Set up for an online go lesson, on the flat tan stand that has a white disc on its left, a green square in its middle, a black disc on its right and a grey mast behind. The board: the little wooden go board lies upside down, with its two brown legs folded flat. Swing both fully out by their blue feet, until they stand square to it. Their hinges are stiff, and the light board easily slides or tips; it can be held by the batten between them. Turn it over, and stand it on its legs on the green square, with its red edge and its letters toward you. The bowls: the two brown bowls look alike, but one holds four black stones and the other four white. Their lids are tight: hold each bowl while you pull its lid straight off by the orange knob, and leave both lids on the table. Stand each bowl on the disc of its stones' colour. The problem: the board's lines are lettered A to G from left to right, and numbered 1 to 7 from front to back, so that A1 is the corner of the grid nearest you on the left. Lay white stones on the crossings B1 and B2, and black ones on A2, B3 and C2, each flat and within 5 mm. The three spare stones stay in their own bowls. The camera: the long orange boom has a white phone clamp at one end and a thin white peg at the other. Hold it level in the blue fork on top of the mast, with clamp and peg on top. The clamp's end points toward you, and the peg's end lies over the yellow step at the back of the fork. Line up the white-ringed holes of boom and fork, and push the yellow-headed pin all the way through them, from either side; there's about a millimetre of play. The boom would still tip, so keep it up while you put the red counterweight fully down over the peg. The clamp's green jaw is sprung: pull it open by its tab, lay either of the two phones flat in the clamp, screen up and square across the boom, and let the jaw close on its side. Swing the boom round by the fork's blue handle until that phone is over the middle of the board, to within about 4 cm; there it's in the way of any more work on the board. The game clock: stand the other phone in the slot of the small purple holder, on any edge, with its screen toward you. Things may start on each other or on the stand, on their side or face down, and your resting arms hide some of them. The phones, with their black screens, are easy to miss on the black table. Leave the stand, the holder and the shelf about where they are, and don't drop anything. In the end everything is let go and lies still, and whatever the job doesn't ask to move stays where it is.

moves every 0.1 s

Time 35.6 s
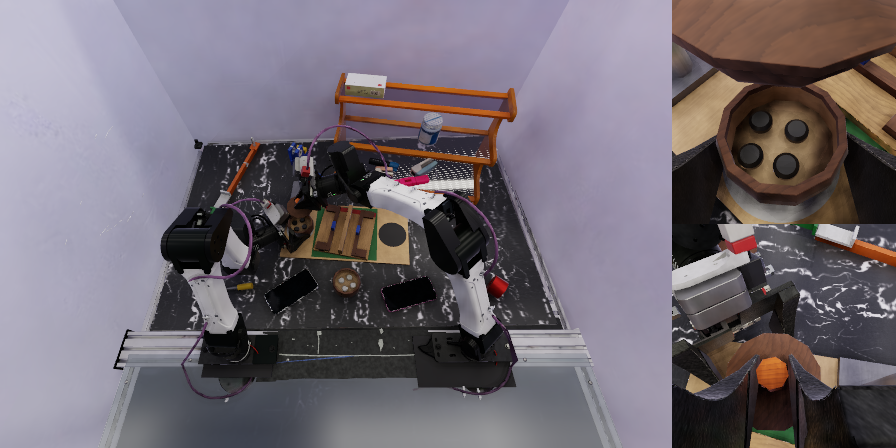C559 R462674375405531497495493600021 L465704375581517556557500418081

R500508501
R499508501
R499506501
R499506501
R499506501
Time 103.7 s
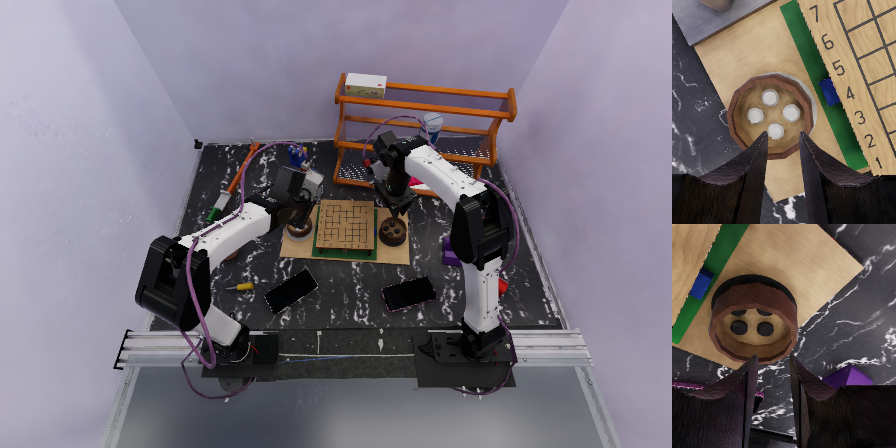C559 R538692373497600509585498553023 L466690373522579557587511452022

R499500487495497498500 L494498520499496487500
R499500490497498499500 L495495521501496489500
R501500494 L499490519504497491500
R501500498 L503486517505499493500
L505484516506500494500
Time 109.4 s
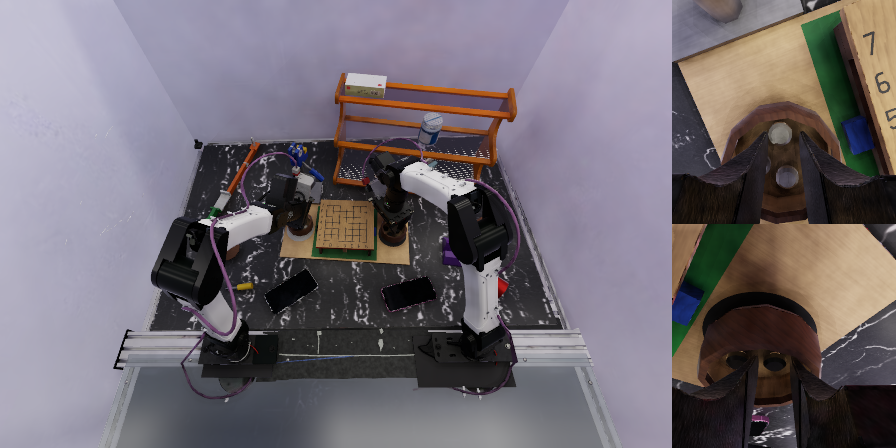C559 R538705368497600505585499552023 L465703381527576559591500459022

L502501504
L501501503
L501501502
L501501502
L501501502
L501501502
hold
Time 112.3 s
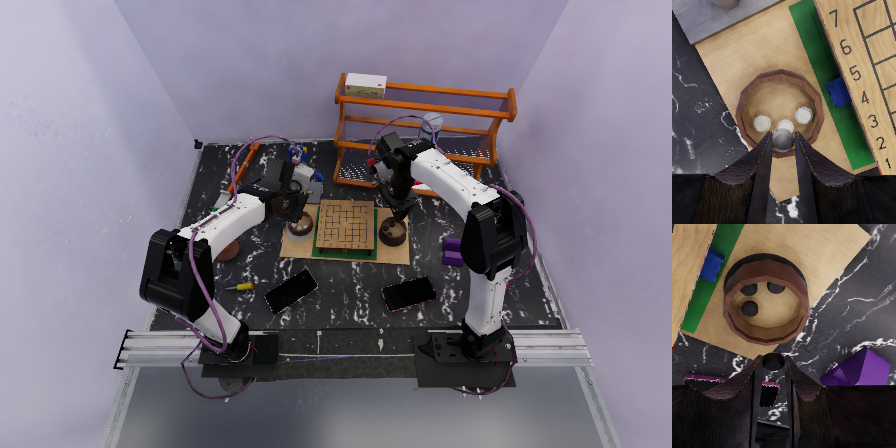C559 R537688369495599513589498545016 L464690376526582552588502452015

R511478498534538510490 L539456478505547494490
R510482501533536509490 L545462474505554493490
R507486502531532508490 L550465471506559492490
R501491504524523506490 L552469472506561491490
R499496503518516504490 L551477472505560491490
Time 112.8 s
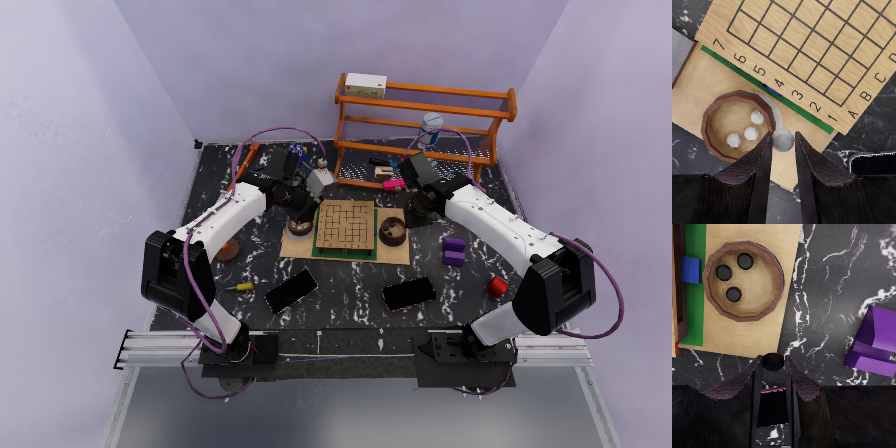C559 R545681359499589545600498507016 L477681367552581525543500410016

R497498508512510503490 L547490476504554492490
R496500511508507501490 L543497478504548492490
R495500512506504501490 L536503484504536491490
R495501512506503500490 L531505490504527491490
R495501511505502500490 L522506494503516491490
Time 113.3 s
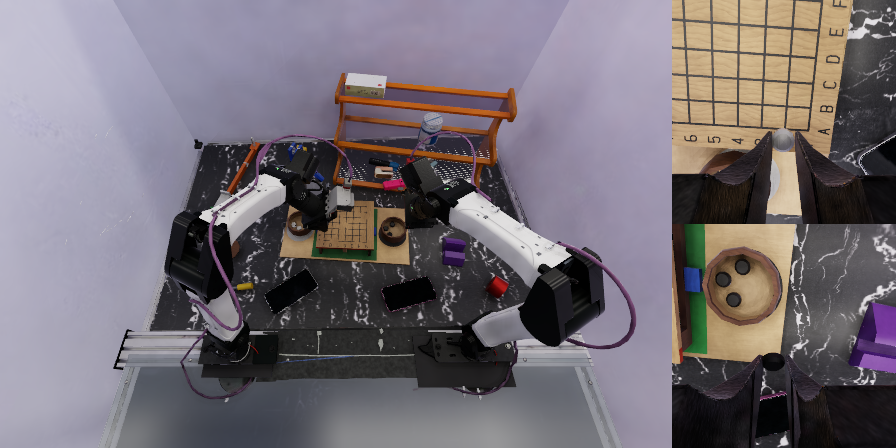C559 R545680359500587550600499501016 L486688361558581498499499400016

R495501511505502500490 L517507496501509492490
R496502509504501500490 L514501497501506492490
R497503506 L514497497501504491490
R499504503 L514493498502504491490
R499504501 L514490499502503491490
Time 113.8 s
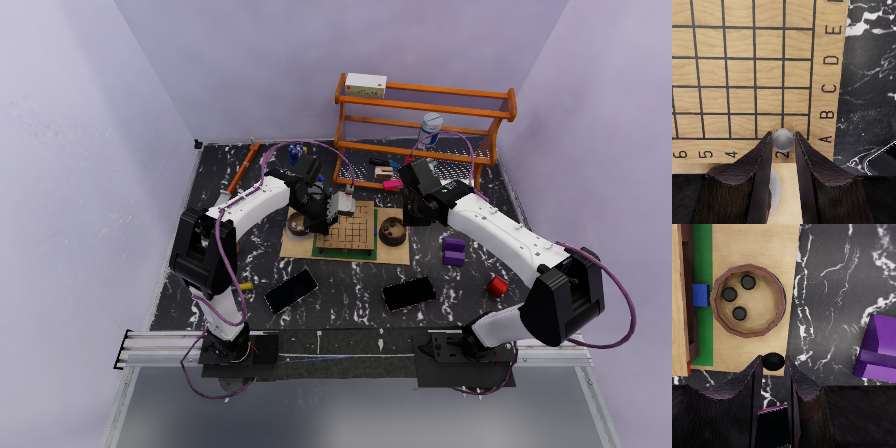C559 R544679362500584554600500500016 L487691360558582496495498400016

R500504500 L514489499502503491490
R500504499 L514489499502503491490
R500502499 L513490498502503492490
L510491498501503494490
L507491498501502495490
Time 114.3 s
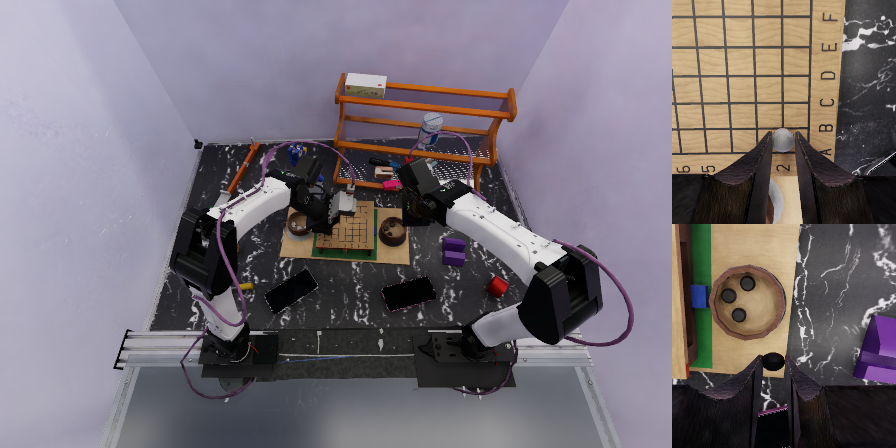C559 R544680362501584554600499500016 L490691360562578494493498400016

L503492500501501497490
L501493501
L499494501
L498496501
L498498501
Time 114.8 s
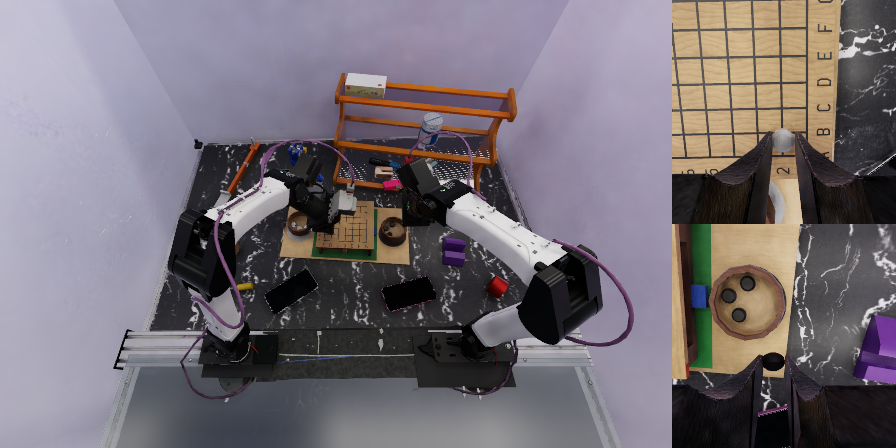C559 R544680362501584554600499500016 L491689360564576495492500400016

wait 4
L499505502501499501490
L499509503
L499512503
L498515502
L497517501
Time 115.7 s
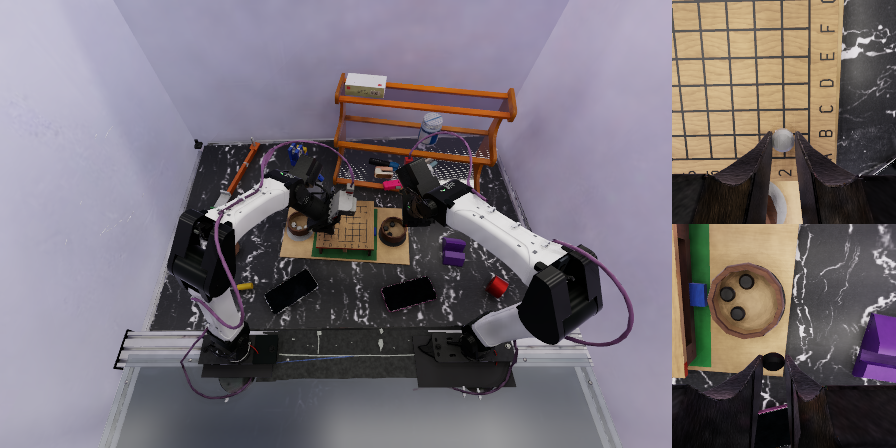C559 R544681362501585553600499500016 L491690360565576495492501400016

L497517500
L498514501
L498511501
L499509502
L498509501
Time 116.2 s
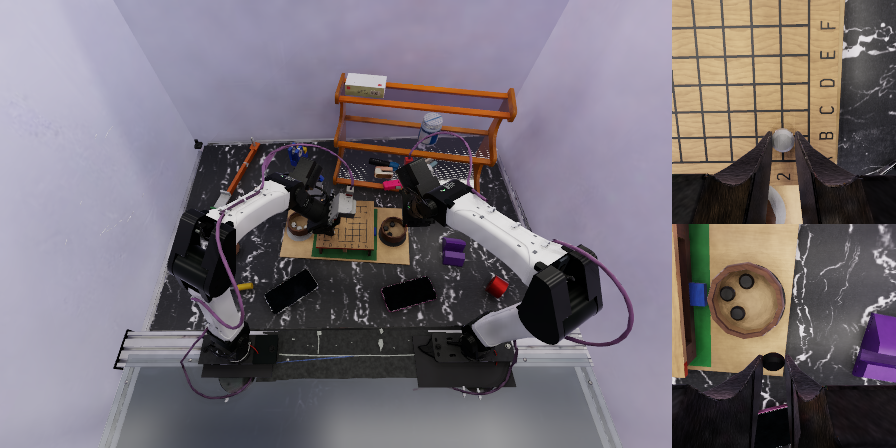C559 R544681362501585553600499500016 L491691360565576495492501400016

L498509501
L498509500
L498508500
L498507501
L498505501
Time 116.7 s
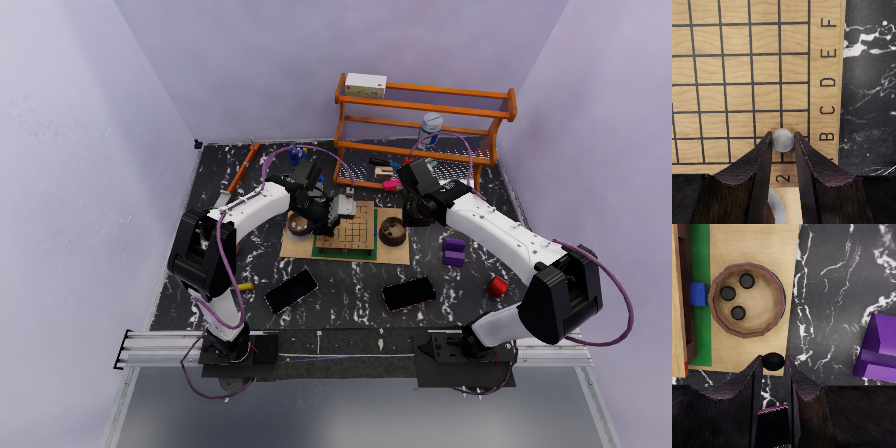C559 R544681362501585553600499500016 L491692360565576496492501400016

L499504501
L499504500
L499503500
L499503500
L500502499
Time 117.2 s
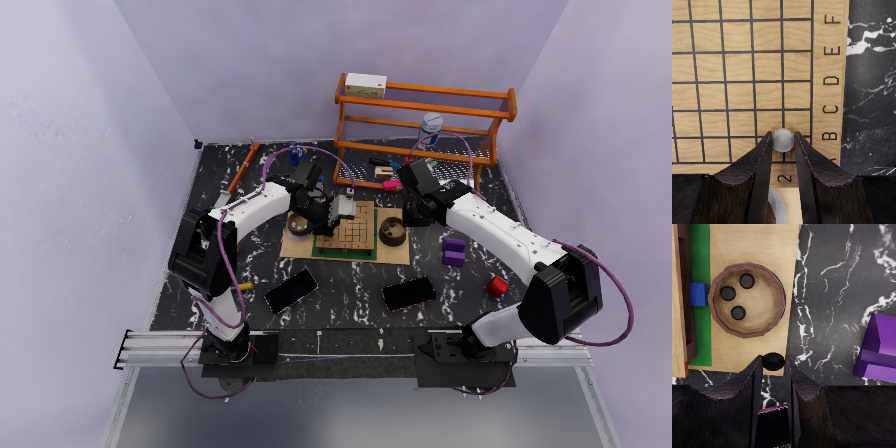C559 R544681362501585553600499500016 L490693360564577496492501400016

hold
hold
hold
L500500500499500500514
L500500500499500500506
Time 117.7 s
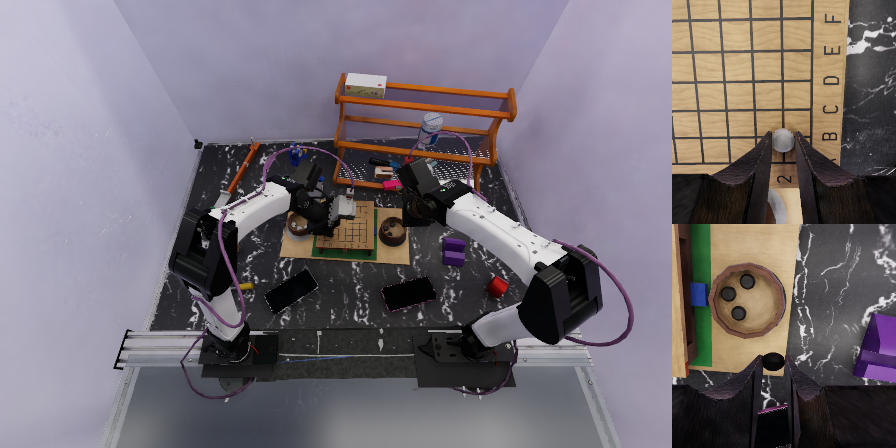C559 R544680362501585553600499500016 L490693360564577496492501400020

L500500500499500500505
hold
L501498500
L500498499
L500498500
L500498500
L501498500
L501498500
L501498500
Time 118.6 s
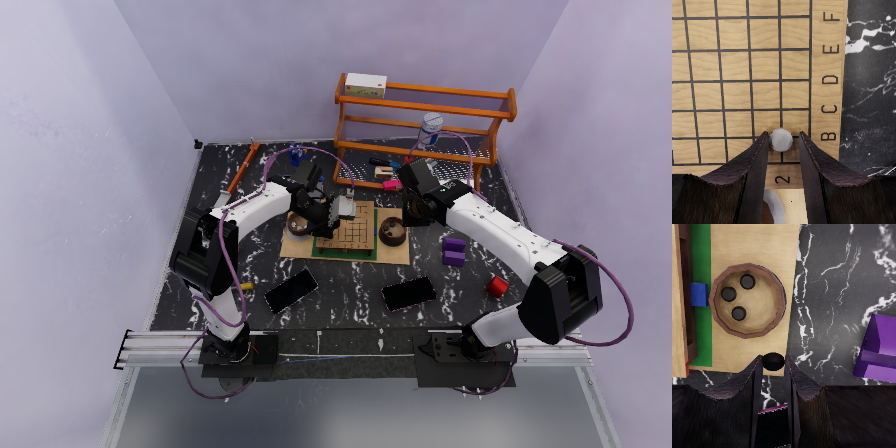C559 R544680362501585553600499500016 L490694360563577495492500400021

L501488500
L501478501
L501469501
L500464499
L494463491495495501500
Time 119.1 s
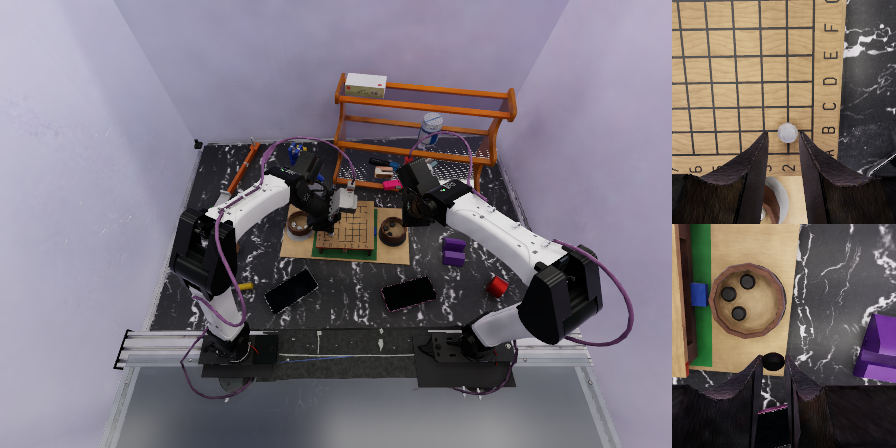C559 R544680362501585553600499500016 L491688361563577495492500400021

L487462483490489503500
L475455471480474507500
L464448461472461510500
L461447464469452511500
L462451469469448511500
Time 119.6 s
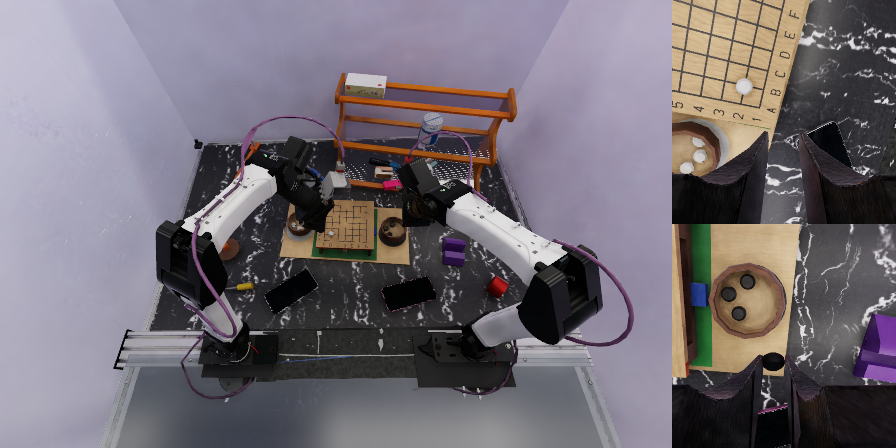C559 R544680362501585553600499500016 L483671353559580495525476406021

L468467478470446511500
L473480484470446511500
L476489489471445510500
L478490494472445510500
R486500501501489501490 L480491499475444509500
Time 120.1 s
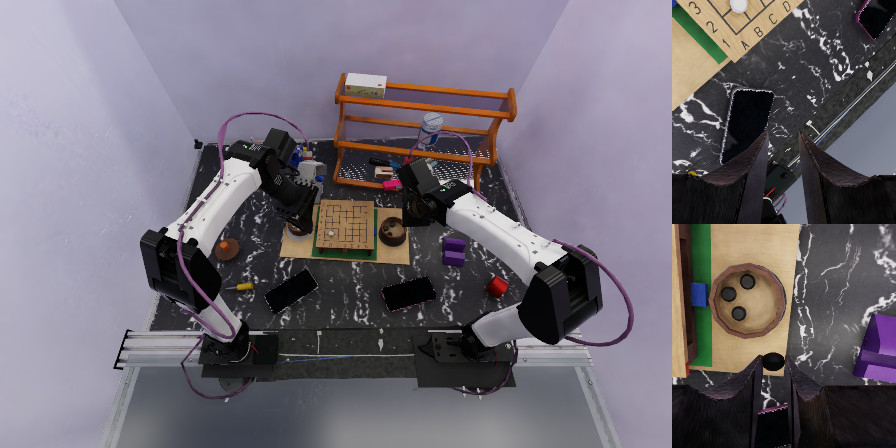C559 R544680362501585553600499500016 L476665349551586498571457445021

R471499502503478502490 L482492502476444509500
R449499502505463503490 L484496505477443509500
R432499502507452504490 L485498508478443509500
R422500501508445505490 L485501512479442509500
R418499501509442505490 L485504515480442509500
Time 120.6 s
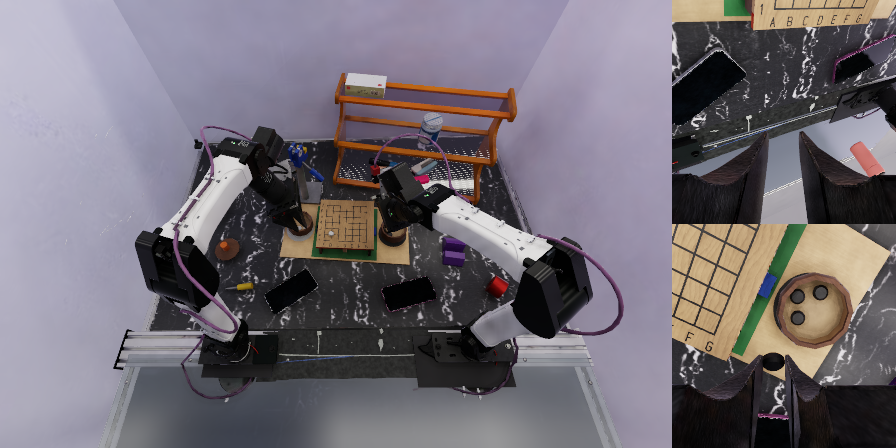C559 R525682360476584549590501543016 L470664351541591502590460518021

R419497501509442506490 L484508518480441509500
R420496500509442507490 L484513521481441509500
R428496500509448507490 L483518523481442508500
R435496499508454507490 L483521524483443508500
R449500500507465506490 L483527527485446508500
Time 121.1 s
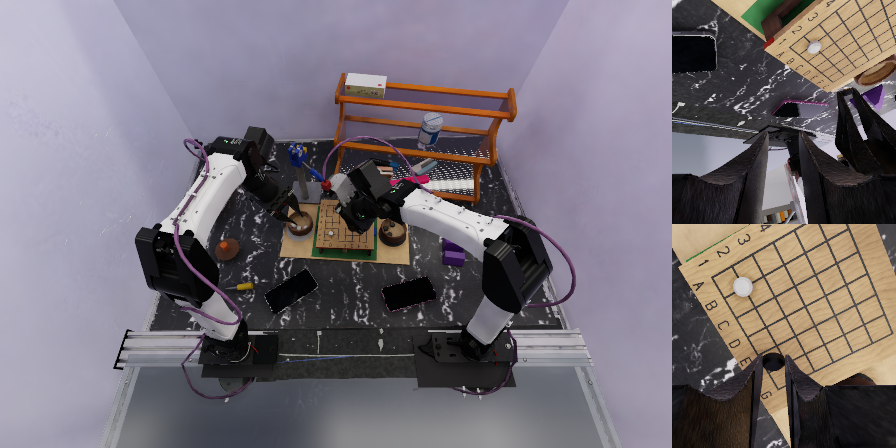C559 R500684361447579530550501586016 L466667358531595505560477576021

R459504502506474506490 L484533529487449508500
R476511501504484504490 L486540533489454507500
R488517500502491503490 L487545534491458507500
R493511499502495503490 L488546533492463507500
R495507498501496503490 L489545531494467507500
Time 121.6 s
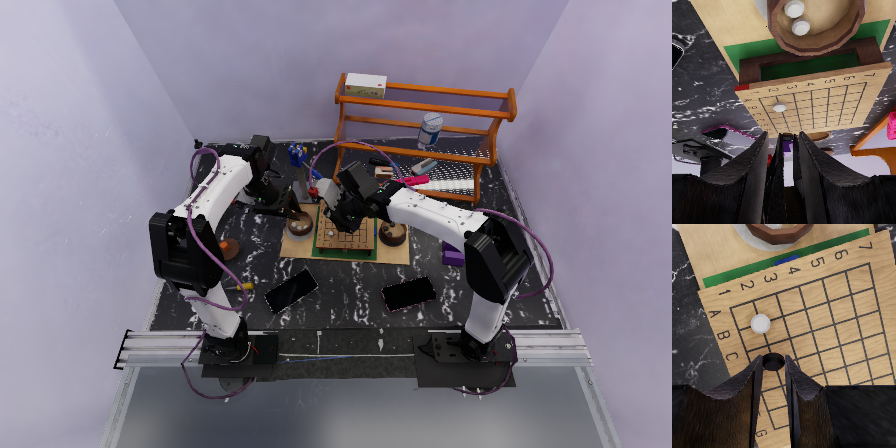C559 R493687362442577525538499593016 L464680367523597502518493598021

R497508496500497502490 L490540526495473506500
R498508495499497502490 L490536522496476506500
R499508494499497501490 L490529515497482506500
R499509494499497501490 L490525511497486505500
R500508494499497501490 L490519505498491505500
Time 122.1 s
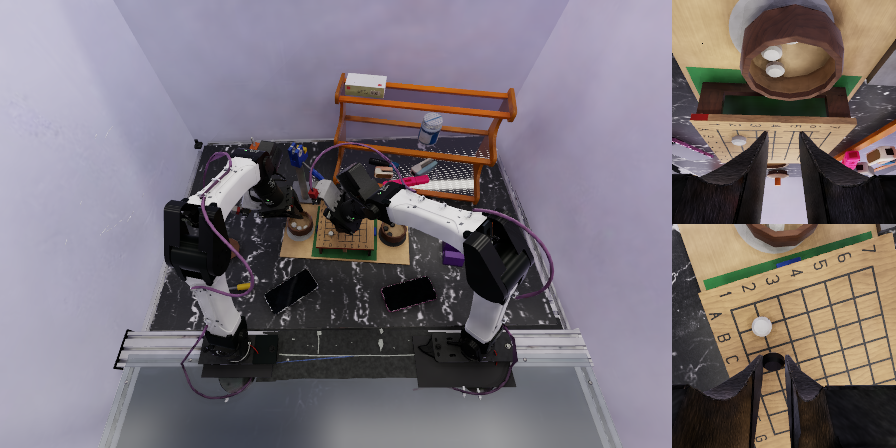C559 R492688362441577524537499593016 L463689373520598502498499600021

R499504496 L491515502498494504500
R498500499 L490511500499496504500
R498497500 L490510499499497504500
R499497501 L491510499499497504500
L491510499499497504500
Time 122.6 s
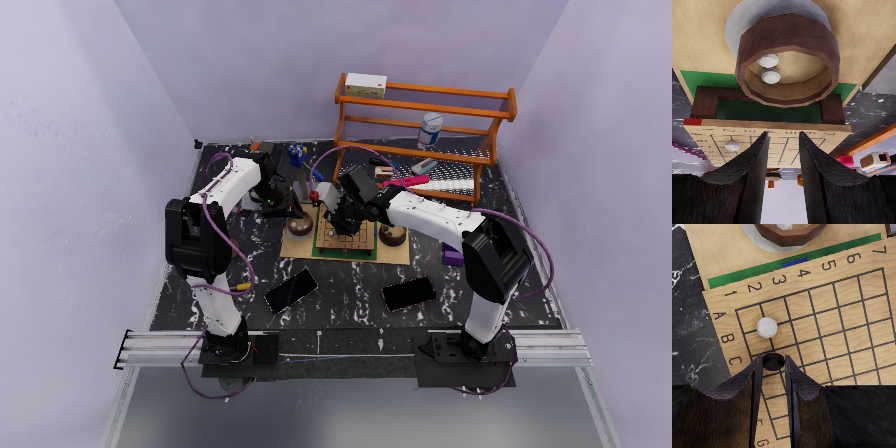C559 R492689361439576523535500594016 L463690374519598502495499600021

L492509498499498504500
L494506499500498503500
L497503500
hold
L500498501
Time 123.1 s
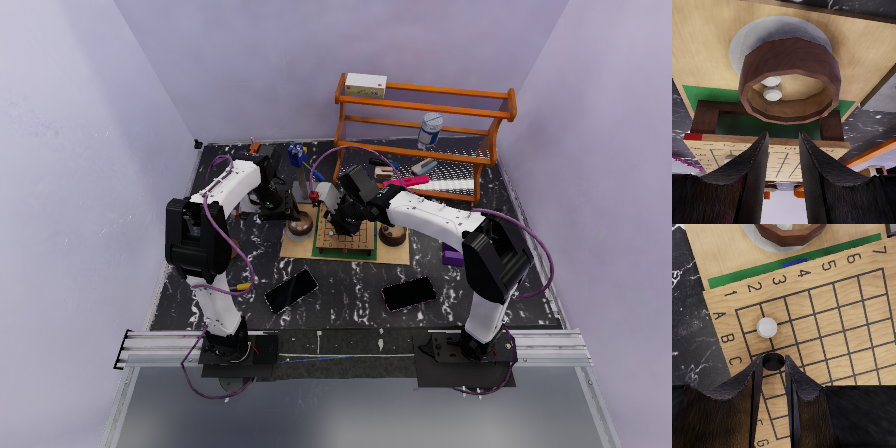C559 R492689361439576523534500594016 L460693374515599501492500600021

L501498500
L501498500
L501498500
L501498500
L501498500
L501498500
L501498500
L501498500
R503501501 L501498500
R505504501 L501498500
R504508501 L501498500
R504511501 L501498500
R503514500 L501498500
R502515499
R502513500
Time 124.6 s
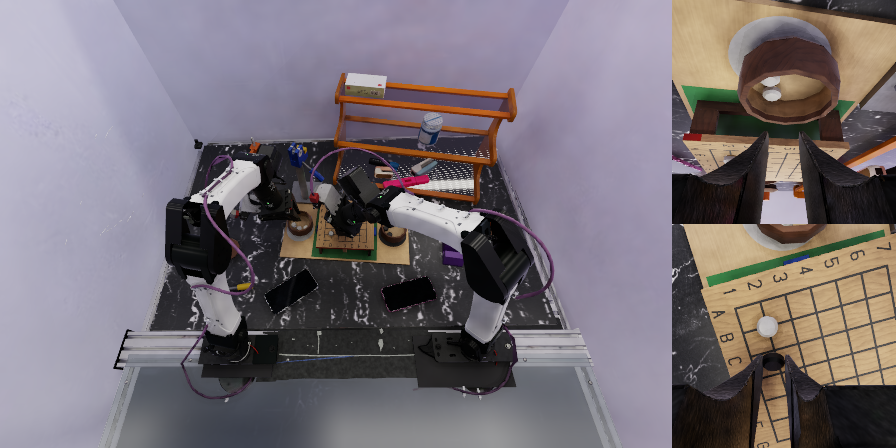C559 R492690361439576522534500594016 L460693374515599501492500600021

R502511501
R502509501
R502510500
R503510500
R503510500
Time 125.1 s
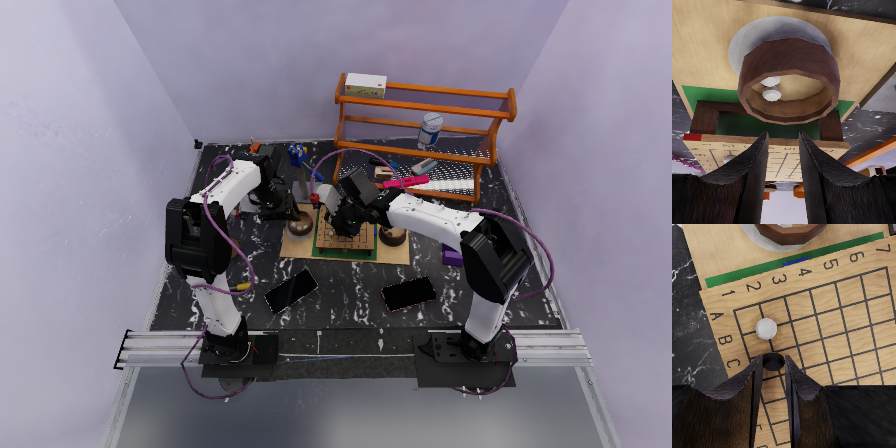C559 R492691361439576523534499594016 L460693374515599501492500600021

R502509500
R501506501
R501504502
R501503501
R501503500
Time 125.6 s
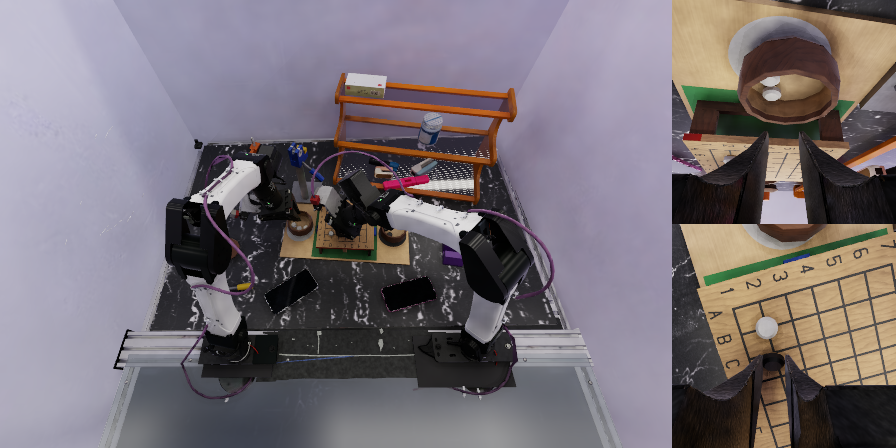C559 R492692361439576523534499594016 L460693374515599501492500600021

R501503500
R501503500
R501502500
hold
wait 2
R501500500500500499514
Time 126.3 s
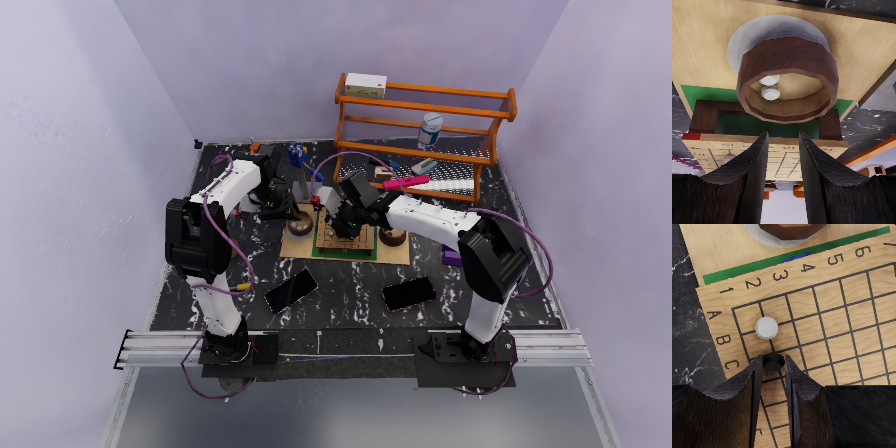C559 R492693361439576523534499594016 L461693374515599502492500600021

R501500500500500499506
hold
hold
hold
hold
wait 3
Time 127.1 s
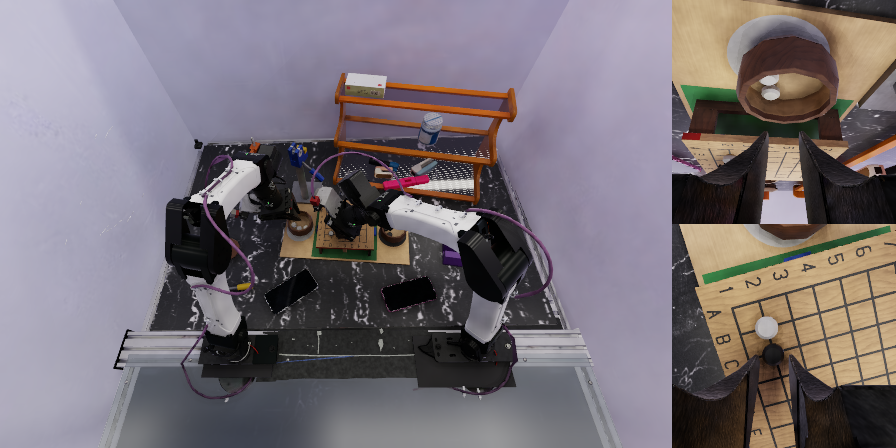C559 R493693361439576523534499594021 L461693374515599502492500600021

hold
hold
R499488501
R499478501
R499467502 L494497492500503505500
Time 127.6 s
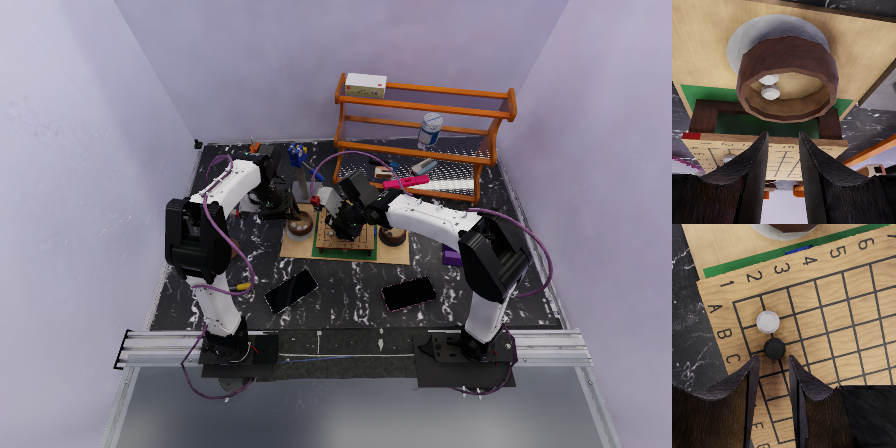C559 R493692360441578522534500594021 L460693374515599502492499600021

R498459503 L488494483500505510500
R506460501497508500500 L481488473501509517500
R514462499494516499500 L475485464502512523500
R529468499487533497500 L474489465502517531500
R540471500482548496500 L473495470502520538500
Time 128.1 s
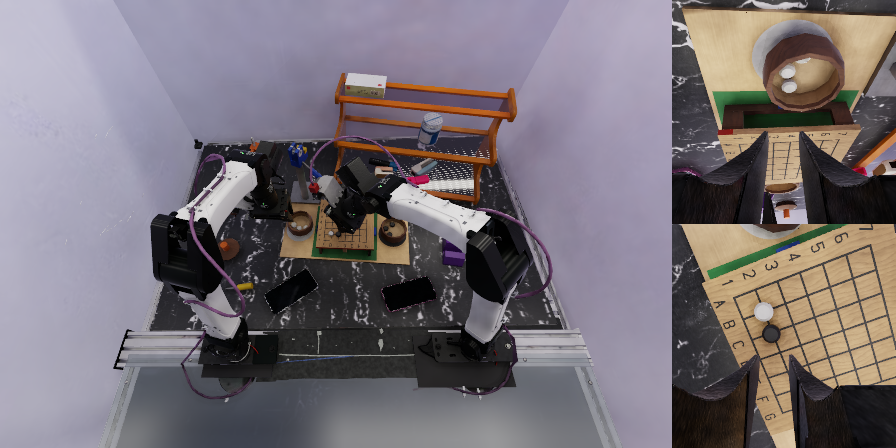C559 R496684361448582524547505588021 L456683367497600509503491600021

R546475503480556496500 L476501484503523544500
R546479504480559496500 L479503496504525547500
R546486503481559496500 L486505510505524545500
R545491501481559496500 L491508523506523543500
R544496501481559495500 L496517532504518536500
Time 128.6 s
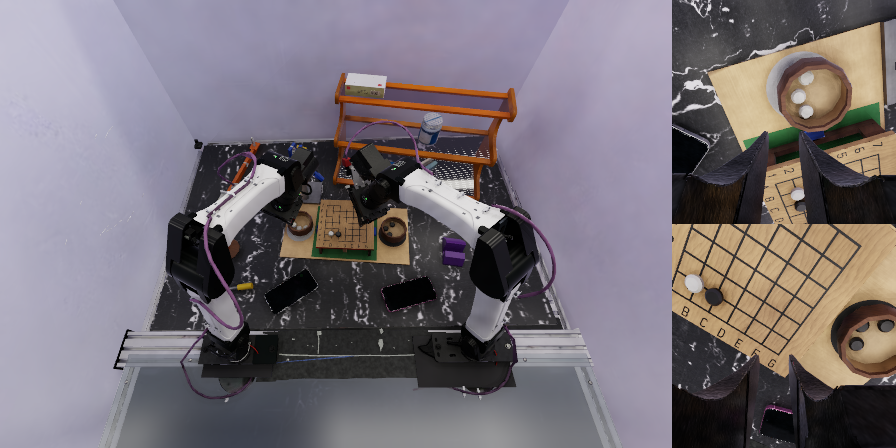C559 R512681363472592529591515539021 L456682367460588524536491593021

R544500502480559495500 L499523535502515530500
R542505503480558494500 L500521532501510522500
R541510503480557494500 L501518527501508516500
R537514502481551494500 L499513518501505512500
R533516502484547495500 L498510511501504509500
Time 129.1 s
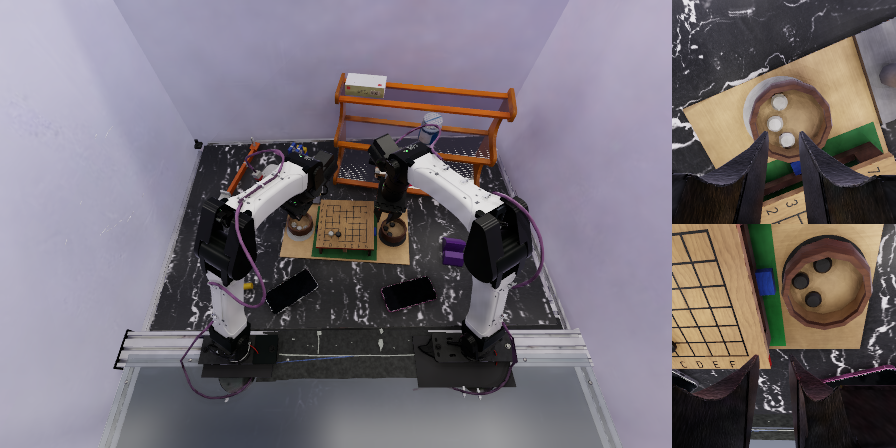C559 R527685366494598517596510475021 L458687375448580529546498589021

R528516502487539495500 L497508507501503508500
R524516502489533496500 L496509506500502507500
R519512502492525496500 L497509505500502506500
R515509501494519497500 L497510505500502506500
R509503500496512498500 L498509505500502505500
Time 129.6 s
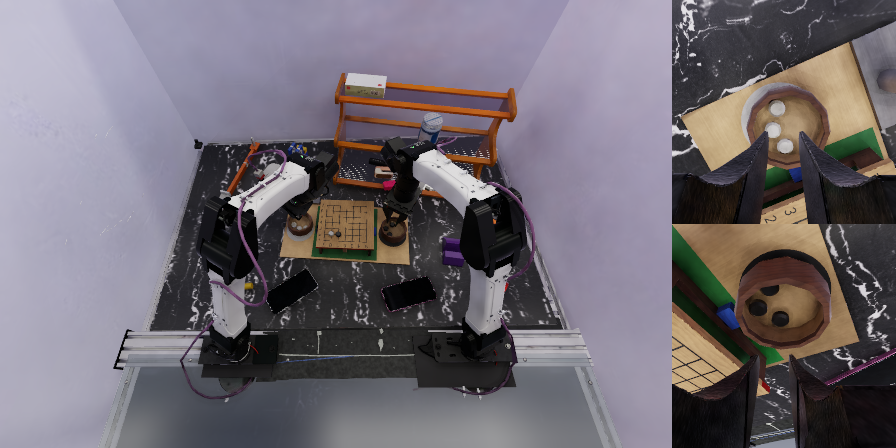C559 R535692368501600506583502445021 L457688377445578530548499588021

R505499499498508498500 L498507503500501504500
R503498498498505498500 L499503501
R502497498499504498500
R502497498499504498500
R502497498499504498500
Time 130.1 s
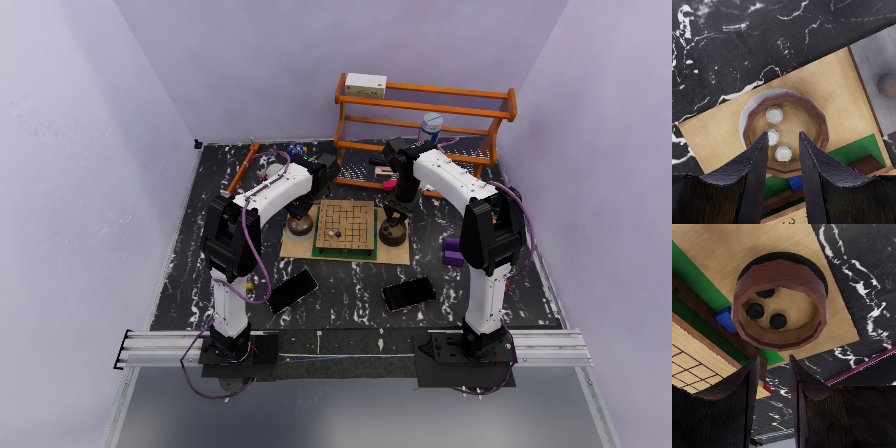C559 R535692367502600505581501442021 L457689377443576531548500587021

R503497499499503498500
R503498500
R502500499
hold
hold
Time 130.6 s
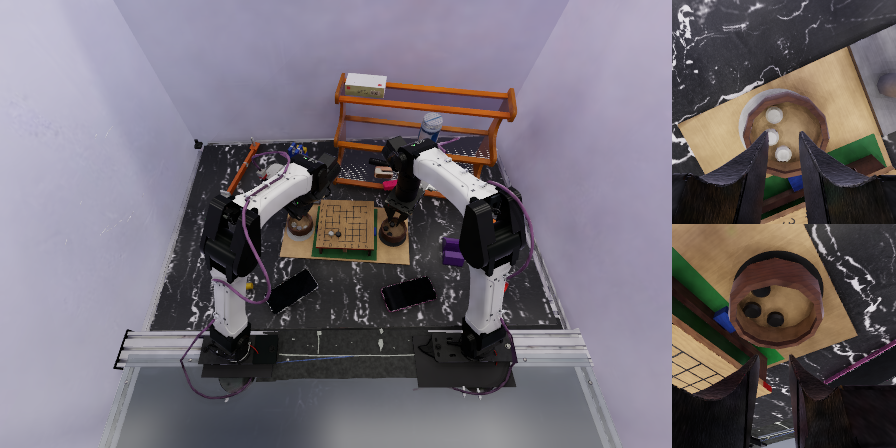C559 R536691367504600504580500440021 L457689377443576531548500587021

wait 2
L506494488495508500500
L512487477490516501500
L524476460484530502500
L532466445479540502500
L533463445476550501500
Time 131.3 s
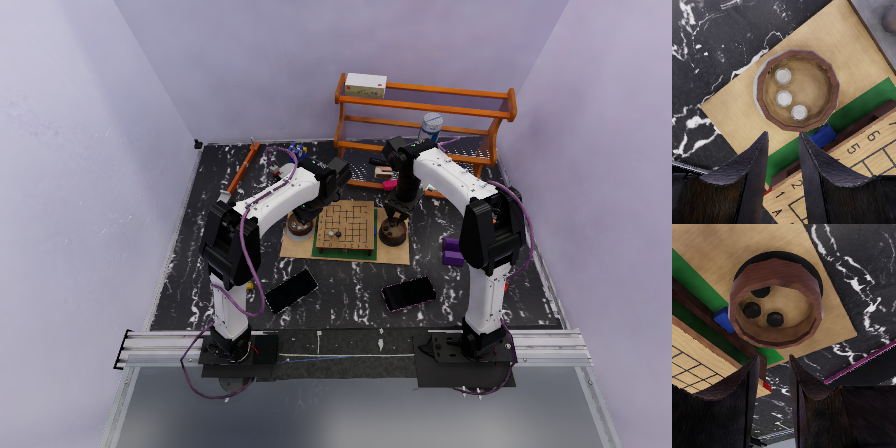C559 R536691367504600504580499440021 L466684369451578537570510571021

L531467450474555502500
L519481466473557503500
L512493478473558504500
L507498486473559503500
L507499491474559501500
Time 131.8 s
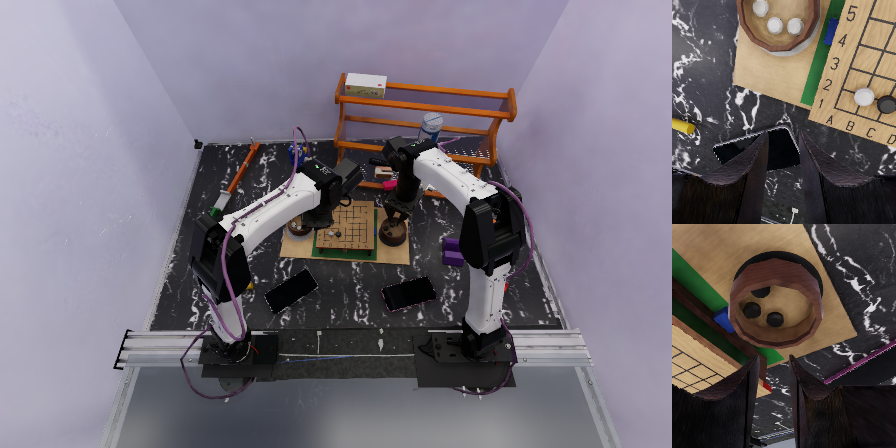C559 R536691367504600504580499440021 L474678358471588537596528508021

L506499493475559500500
L506498494475559499500
L508498498476560498500
L509498501476560497500
L502509514477559498500
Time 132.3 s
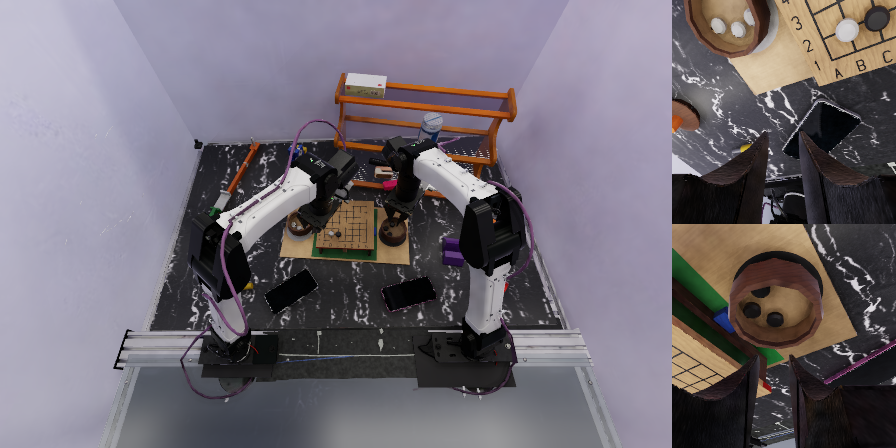C559 R536691367504600504580499440021 L475678357488597523577523440021

L494521524476558499500
L486530532479548500500
L482531536482540499500
L486524529486530497500
L491516522490522496500
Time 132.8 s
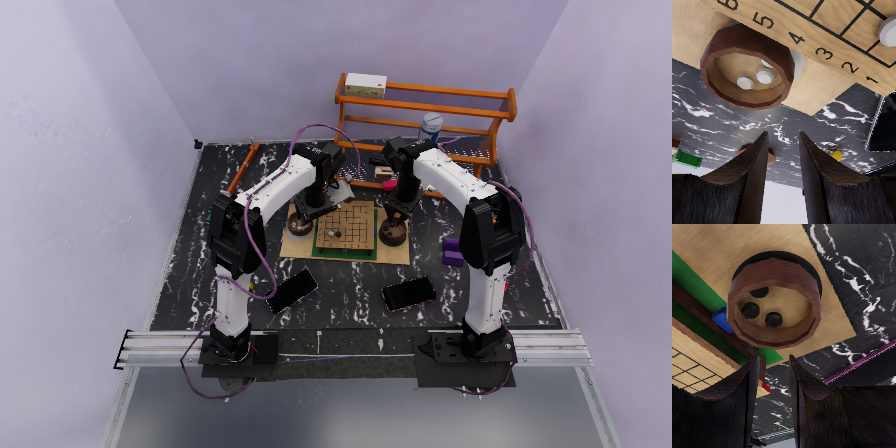C559 R536691367504600504580499440021 L468689368490599505540508409021

L496510515492516495500
L499507511494513495500
L500506508494509495500
L500506505495506495500
L501504503496503495500
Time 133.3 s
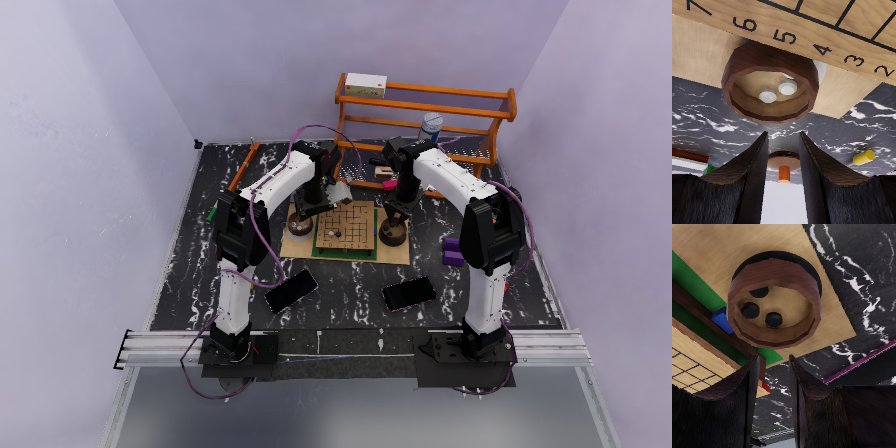C559 R536691367504600504580499440021 L466691373490600501528504404021

L502502500497502495500
L503501500497501495500
L503501499497500495500
L503501499497500495500
L503501499497500495500
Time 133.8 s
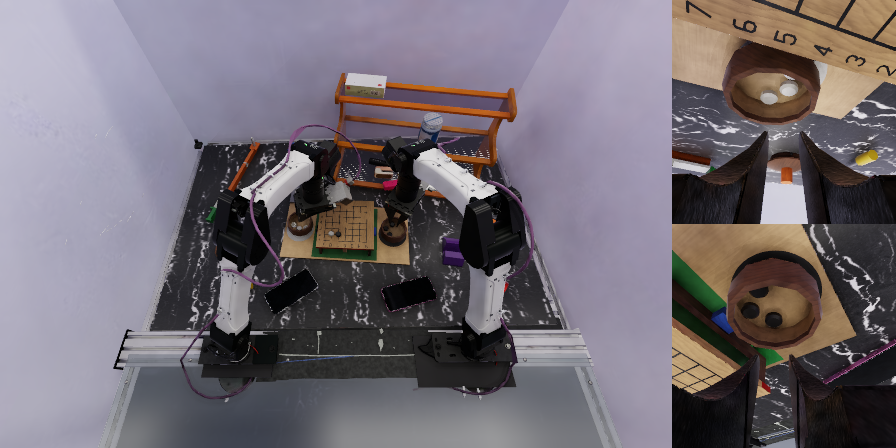C559 R536691367504600504580499440021 L466692373491600501527503404021

L503501500498500496500
L502501500498500497500
L502500499
hold
hold
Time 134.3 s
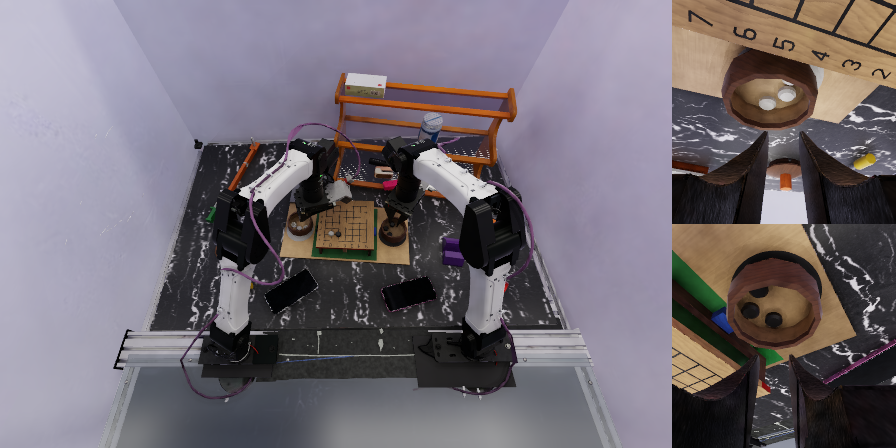C559 R536691367504600504580499440021 L467692373495600499527500404021

hold
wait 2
R498510501496504505500 L500510504502500500500
R496520501492508510500 L500520508503500499500
R497527498492507509500 L496526503501500500500
R498530497494506505500 L492530497499500501500
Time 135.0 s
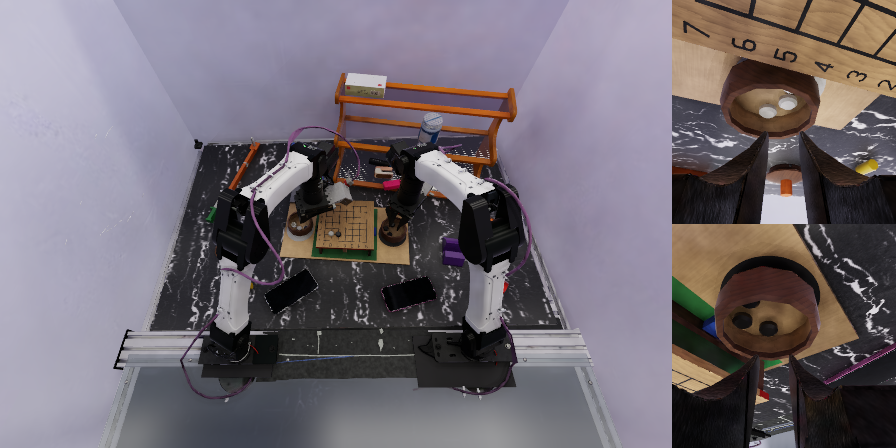C559 R537697366500600496577497437021 L466695373495600498527500404021

R495518499498503503500 L493522497
R492507503501502503500 L496514499
R492501506503502503500 L500507502
R493500504502502502500 L500506502
R494500503 L499505500
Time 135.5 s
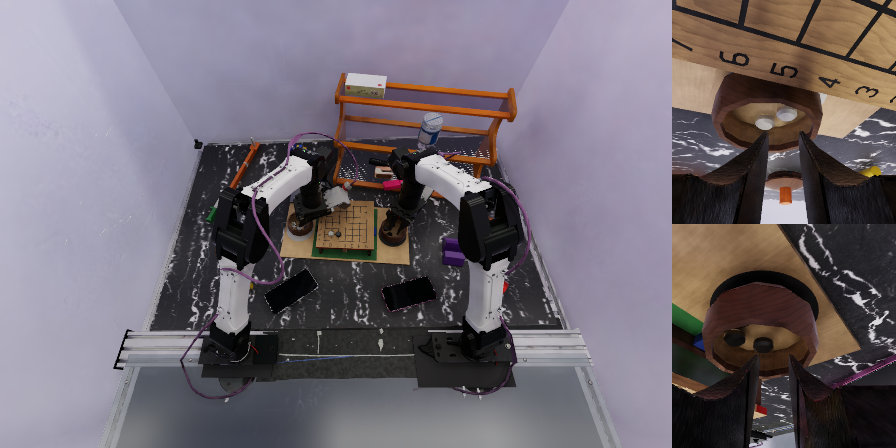C559 R537700365498600495577498436021 L465699373495600498527499404021

R494499502 L499505499
R494499502 L499504499
R495499502
R496499501
R497499501
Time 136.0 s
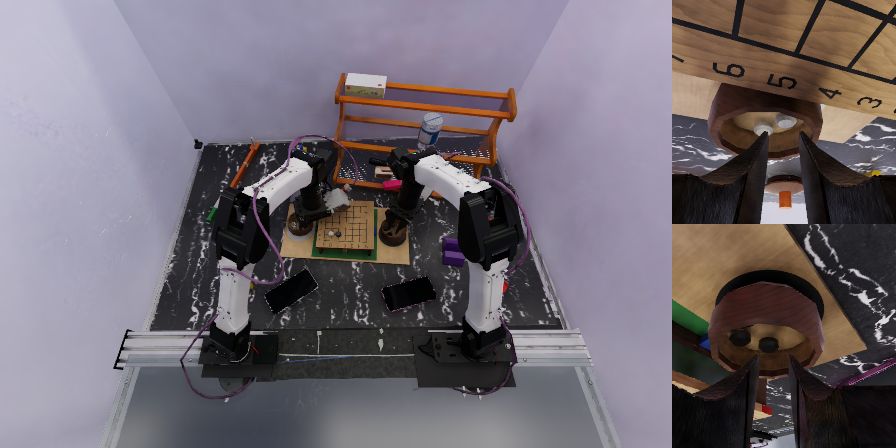C559 R536700366498600495575499434021 L465700372495600498527499404021

hold
L499498500
L499498499
L499498499
L499498500
L500497500
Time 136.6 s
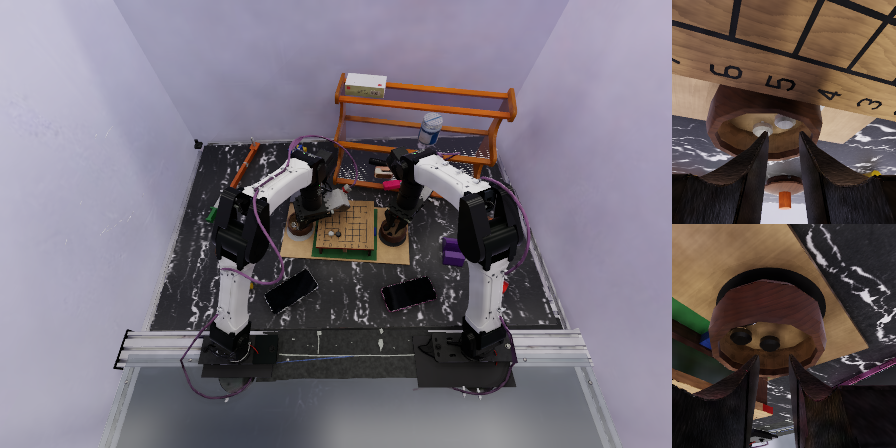C559 R536700366498600495575499434021 L465701372494600497527499404021

L500497501
L500497501
R500498501 L500497501
R500498501 L500497501
R498504501 L499503501502500500500
R497510502502500501500 L498509502
R497513500 L498512501
R498515498 L498512501
R500516492498500499500 L498510501
R501515490497500499500 L498509500500500499500
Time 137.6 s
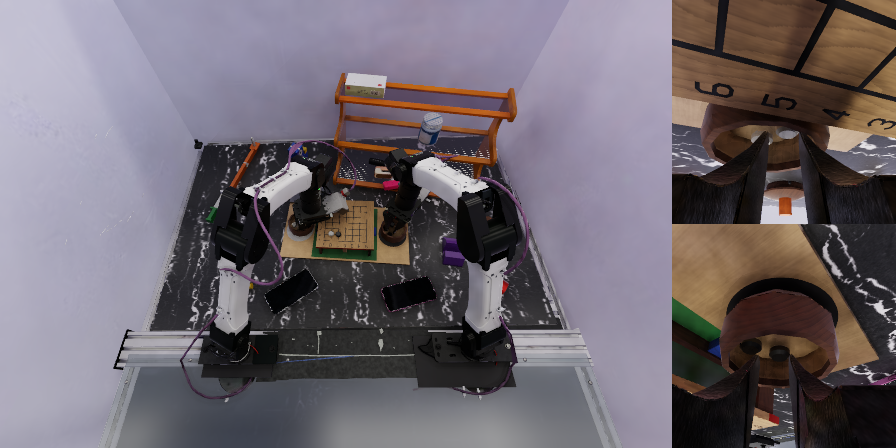C559 R534703367496600498576502435021 L464704372494600498527500404021

R502512491497500499500 L499506500
R503511491497501499500 L500506499
R503509492497501499500 L500505499
R503509492497501499500 L500505499
R503509492497501499500 L500505499
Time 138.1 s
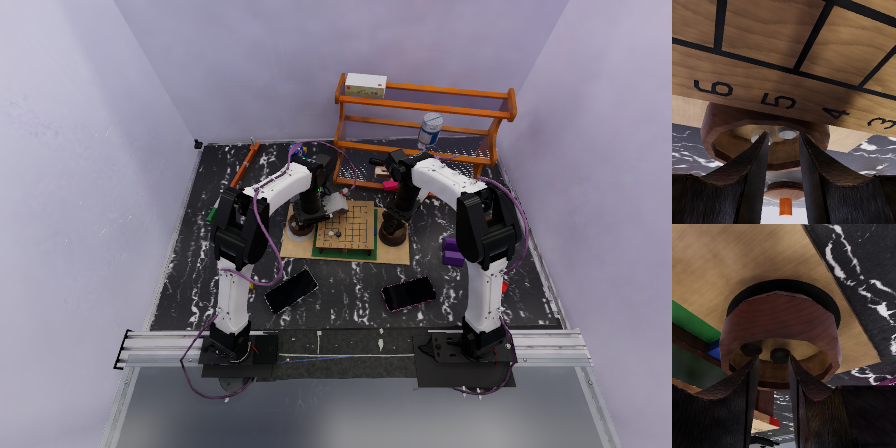C559 R534703367496600498576502435021 L463704372494600499527500404021

R503509492497501499500 L500505499
R503507493497501499500 L500505499
R503507493 L500505499
R503506493 L500505499
R503506493 L500505499
